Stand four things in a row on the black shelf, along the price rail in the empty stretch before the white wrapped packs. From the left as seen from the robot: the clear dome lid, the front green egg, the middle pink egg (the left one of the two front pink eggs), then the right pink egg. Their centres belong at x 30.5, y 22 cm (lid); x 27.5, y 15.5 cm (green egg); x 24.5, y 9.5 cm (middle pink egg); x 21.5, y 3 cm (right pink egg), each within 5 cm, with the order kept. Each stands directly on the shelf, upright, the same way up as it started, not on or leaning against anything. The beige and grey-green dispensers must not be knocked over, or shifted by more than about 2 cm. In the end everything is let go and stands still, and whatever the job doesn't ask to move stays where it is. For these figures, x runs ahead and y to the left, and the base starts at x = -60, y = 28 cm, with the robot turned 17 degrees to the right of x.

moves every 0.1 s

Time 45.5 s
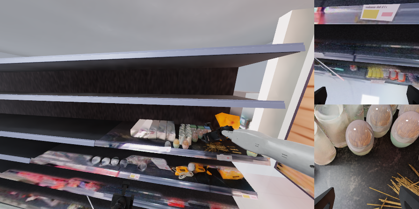C513 R603610415477568570595500531072e657568277 L443694367490563577599516500090e453660217 E500513

R560494522500496499500e500498500
R559494522500496500500e497499504
R551499519500497500505
R544501516500497499505
R526497513500497500500
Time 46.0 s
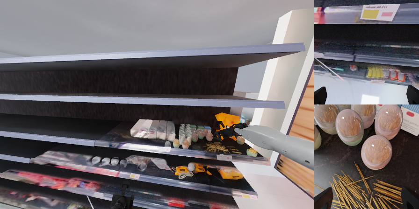C513 R630611423473569567593500538076e656567278 L443694367490563577599516500090e453660217 E500513

R518493511
R508493506
R502494503
R499497501
R499497501
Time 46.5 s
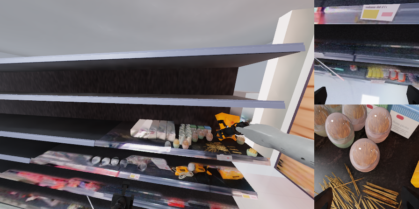C513 R633609425472568567592500538076e655566280 L443694367490563577599516500090e453660217 E500513

R499497500
R499497500
R500498500
R501498500
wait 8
R497504505
R494509511
R489515518
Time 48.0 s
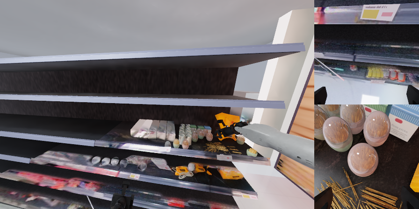C513 R632610428473568568593500537076e652567283 L443694367490563577599516500090e453660217 E500513

R485521520499498500500
R484525520
R486524520
R488522520
R489521519
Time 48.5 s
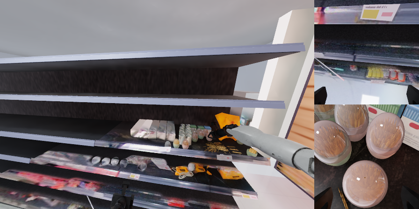C513 R627620438472568568592500539076e642571293 L443694367490563577599516500090e453660217 E500513

R490517515
R490514511e483511512
R495507505500500500495e491508506
R499506500500500500495
R499504499499500500490
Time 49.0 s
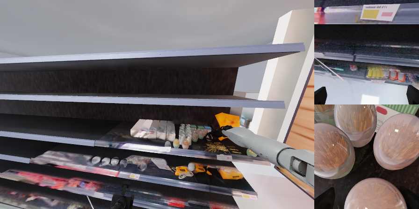C513 R623625442471568567592500540069e636575298 L443694367490563577599516500090e453660217 E500513

R500500500500500500490
R501500500500500500490
R501500499500500500490
R500499500500500500490
R500499500500500500490
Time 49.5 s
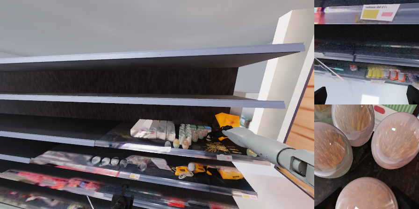C513 R624625442471568567592500540054e636575298 L443694367490563577599516500090e453660217 E500513

R500499500500500500490
R500499500500500500495
R500498500500500500495
R499498500500500500495
R500499500500500500505
R502494495
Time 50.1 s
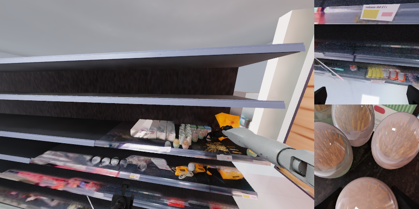C513 R624625442471568567592500540053e636574297 L443694367490563577599516500090e453660217 E500513

R504489491
R508485486
R511482485
R512482488
R508484491
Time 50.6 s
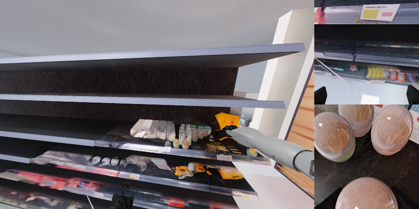C513 R627621436472569567592499540053e643572292 L443694367490563577599516500090e453660217 E500513

R503489496
R501494498
R499496500
R499496500
R499496500
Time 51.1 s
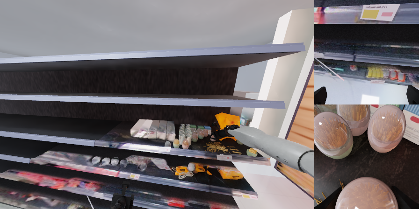C513 R628619435472569567592499539053e645572290 L443694367490563577599516500090e453660217 E500513

R499497501
R499496501
R500497500
R500497500
R500498500
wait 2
R491499496500502500500
R483499492500504500500
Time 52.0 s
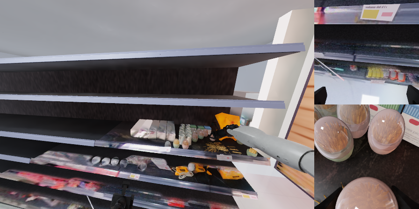C513 R626618435474568568593499537053e646572289 L443694367490563577599516500090e453660217 E500513

R467500485500505501500
R462505480499508500500
R456508474498509500500
R451508473498509501500
R447507473499508501500
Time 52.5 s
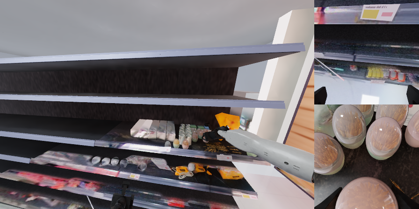C513 R605617426486568572598499520053e649576285 L443694367490563577599516500090e453660217 E500513

R448507473499509500500
R449506474499509500500
R449504477500508501500
R455505482500507501500e488518506
R462506485500506501500e487517506
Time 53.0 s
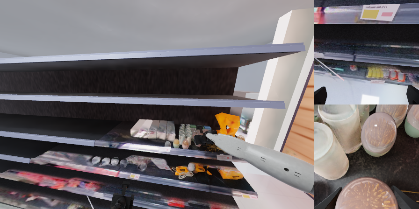C513 R584617415499568574600499503053e646583285 L444694367490563577599516500090e453660217 E500513

R475513490500503501500
R484519493
R496518497
R500516500
R501510501
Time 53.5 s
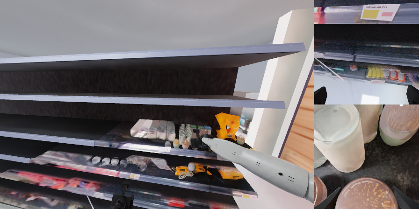C513 R579624413499568573600500501053e644587286 L444694367490563577599516500090e453660217 E500513

R500504500
R500501500500501500514
R500501500500501500513
R500501500500500500508
hold
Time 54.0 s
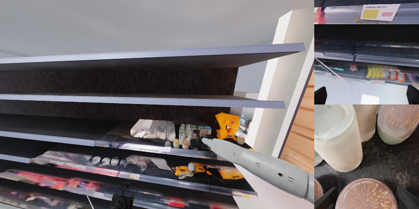C513 R579625413500568573600500500065e644587286 L444694367490563577599516500090e453660217 E500513

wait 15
R500492493
R500486487
R498478478
R503472473
R501466469
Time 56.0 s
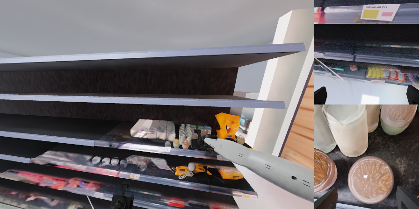C513 R577618404499569573600500501065e648585282 L444694367490563577599516500090e453660217 E500513

R498464467
R483467469504495500509
R471470473508491500509
R469477479508491500512
R472482483507492500508
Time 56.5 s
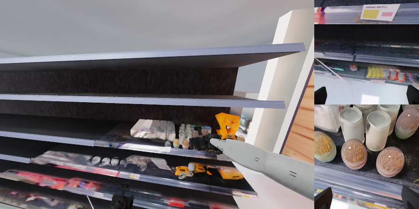C513 R567603391492561579599500511079e653582277 L444694367490563577599516500090e453660217 E500513

R479487488505494500507
R485490491503496500500
R492494496e501492501
R498497499e502492501
R500495501
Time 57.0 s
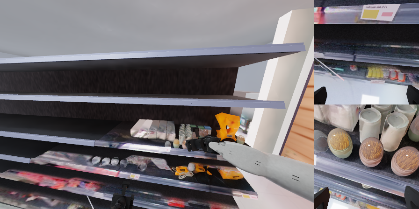C513 R561603387488559580599499516083e653581278 L444694367490563577599516500090e453660217 E500513

R502492501
R501494501
R502496500
R501497500
R501498500
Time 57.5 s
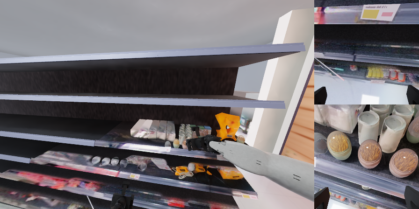C513 R562602388488559580599499516083e653580278 L444694367490563577599516500089e453660217 E500513

R500498500
R500498500
R500498500
hold
hold
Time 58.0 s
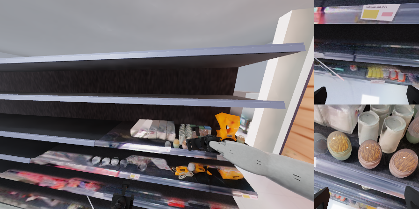C513 R562602388488558580599499516083e653580278 L444694367490563577599516500089e453660217 E500513

hold
hold
hold
hold
hold
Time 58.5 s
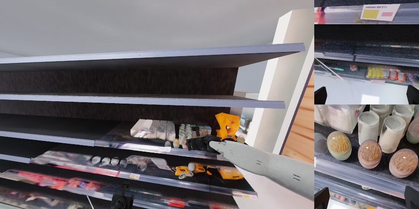C513 R562602388488558580599499516083e653580278 L444694367490563577599516500089e453660217 E500513

done
